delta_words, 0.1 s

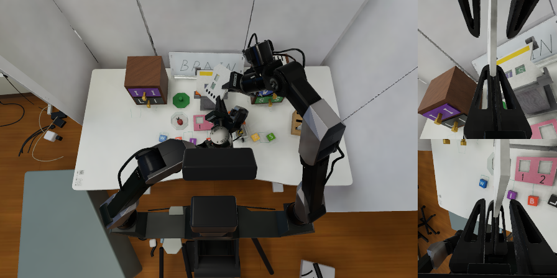R 62 672 402, -61 75 27, 78 62 4, 28. L 36 708 380, -7 2 100, 79 61 5, 6. Camera 983, 0 95 32, 100 0 0

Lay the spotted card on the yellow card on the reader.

R left 4 down 8 away 2 tipaway 0 open 1 L right 0 close 6
